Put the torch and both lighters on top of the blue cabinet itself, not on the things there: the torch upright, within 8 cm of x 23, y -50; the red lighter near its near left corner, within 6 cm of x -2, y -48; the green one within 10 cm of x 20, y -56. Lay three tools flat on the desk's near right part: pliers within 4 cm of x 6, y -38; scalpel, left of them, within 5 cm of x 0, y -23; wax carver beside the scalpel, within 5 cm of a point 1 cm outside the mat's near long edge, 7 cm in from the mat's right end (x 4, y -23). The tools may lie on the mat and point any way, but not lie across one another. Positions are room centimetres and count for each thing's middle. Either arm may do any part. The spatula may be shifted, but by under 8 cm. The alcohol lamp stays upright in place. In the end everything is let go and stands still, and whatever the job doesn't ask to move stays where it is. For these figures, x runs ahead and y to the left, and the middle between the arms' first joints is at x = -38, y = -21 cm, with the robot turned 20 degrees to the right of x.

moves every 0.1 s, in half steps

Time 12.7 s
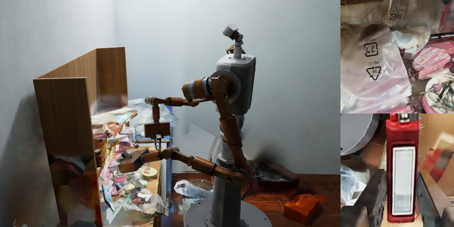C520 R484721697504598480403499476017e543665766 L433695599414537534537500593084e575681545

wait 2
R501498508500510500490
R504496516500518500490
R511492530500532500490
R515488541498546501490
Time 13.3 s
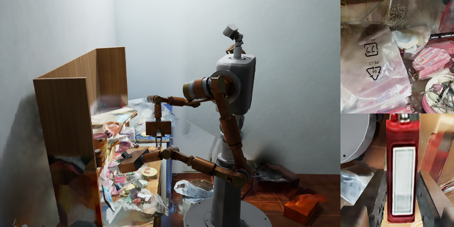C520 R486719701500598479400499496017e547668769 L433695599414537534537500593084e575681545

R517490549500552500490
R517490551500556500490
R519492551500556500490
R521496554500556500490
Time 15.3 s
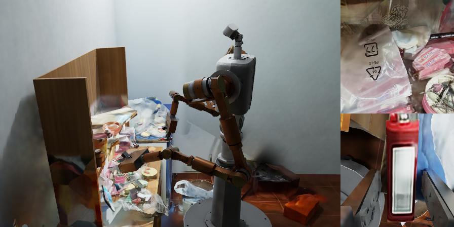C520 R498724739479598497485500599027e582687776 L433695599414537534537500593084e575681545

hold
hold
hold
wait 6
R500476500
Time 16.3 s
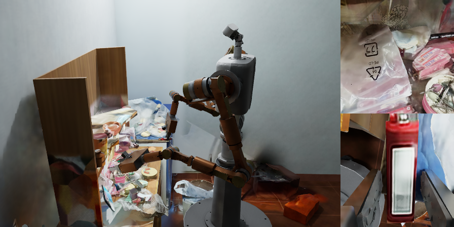C520 R499724739479598497485500599025e582687776 L433695599414537534537500593084e575681545

R500454500
R486458488498498505500
R473468477498498510500
R451484456497496519506
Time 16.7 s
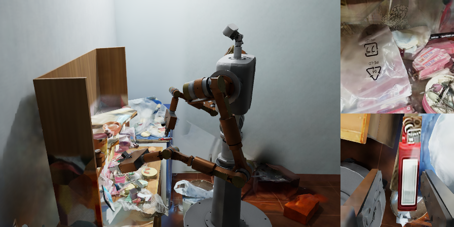C520 R494717735473596495483500599027e579686774 L433695599414537534537500593084e575681545

R431498440496492528506
R423504431495492530500
R417504427494492531500
R416506425494490533500
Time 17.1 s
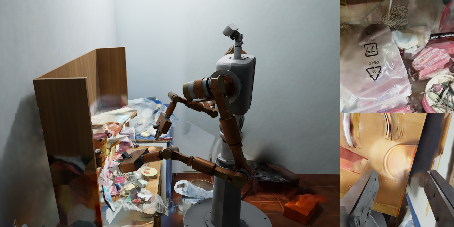C520 R477717720452587489478500598031e577686769 L433695599414537534537500593084e575681545

R417506427494490533500
R424506432495492530500e480492493
R426506438496492528500e473490498
R436510451498492520500
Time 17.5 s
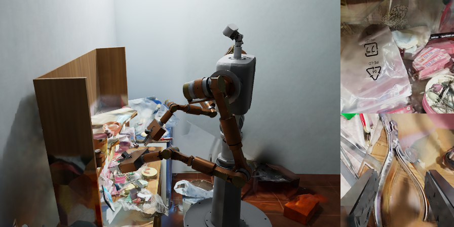C520 R460719706435574483472497596031e574685767 L433695599414537534537500593084e575681545

R447516462497496514500
R462518477499498507500
R476520489e476488506
R488512497e482492510
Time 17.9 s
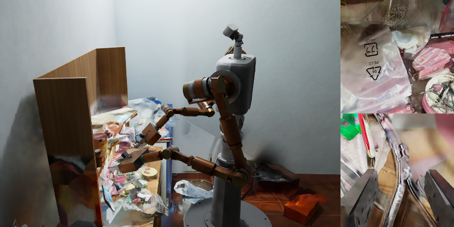C520 R453722701432571481470497595031e570683765 L433695599414537534537500593084e575681545

R496502500
hold
hold
R488512498
R479522496
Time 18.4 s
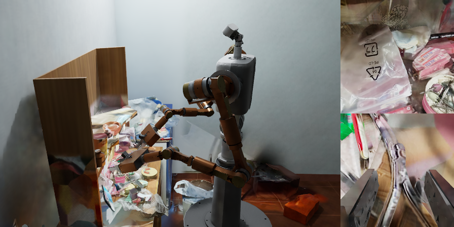C520 R451725702432571482471497596031e568683765 L433695599414537534537500593084e575681545

R477526497
R478524494
R483518496e478488509
R490510498e480488515
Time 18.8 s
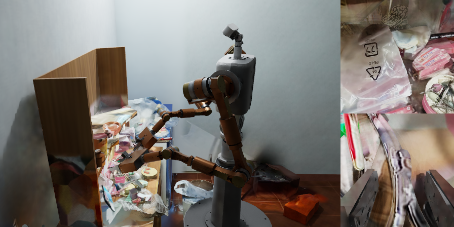C520 R447729700432571481470497595031e565681764 L433695599414537534537500593084e575681545

R494504500500500500477
R498502501500500500477
R500500500500500500493
R500500500500500500493
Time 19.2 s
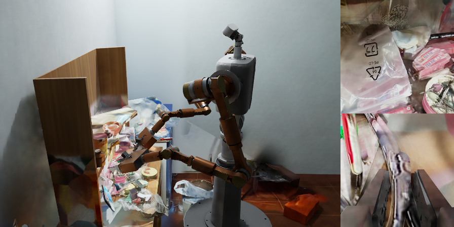C520 R446729700432570481470498596015e564680765 L433695599414537534537500593084e575681545

R500500500500500500493
R508484503
R516468506
R514466507
R511472506
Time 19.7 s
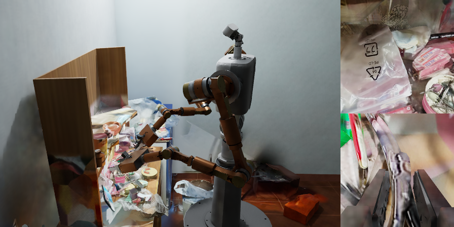C520 R449724701432571481470497595015e565681767 L433695599414537534537500593084e575681545

R506486504
R501496502e494496511
Re493496509
hold
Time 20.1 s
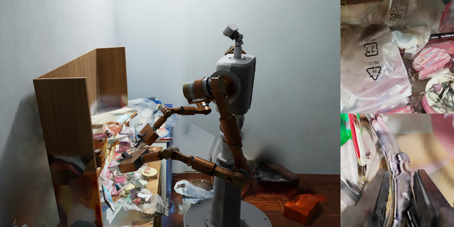C520 R450723702432571481471497596015e565681769 L433695599414537534537500593084e575681545

hold
hold
R513498510500508500490
R528498521500516500490
R547504534502526499490
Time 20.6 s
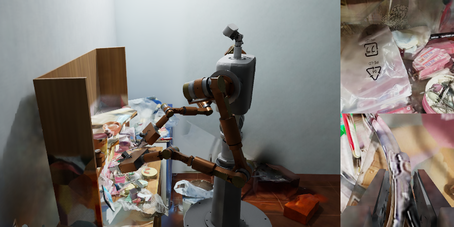C520 R454722705431571488479497598015e569683768 L433695599414537534537500593084e575681545

R561506546502536499490
R556512539500532500490
R546518533500524500490e538516501
R526526520500514500490e516506513
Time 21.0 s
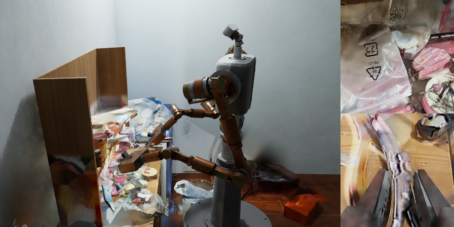C520 R464725713430571502501497600015e579687765 L433695599414537534537500593084e575681545

R508530508
R503520501
R500510500
R500506500500500500521
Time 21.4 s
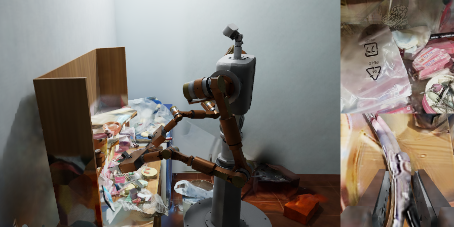C520 R465728713429571503502497600022e579688766 L433695599414537534537500593084e575681545

R501502502500500500521e493498509
R500500500500500500507e493498509
hold
hold
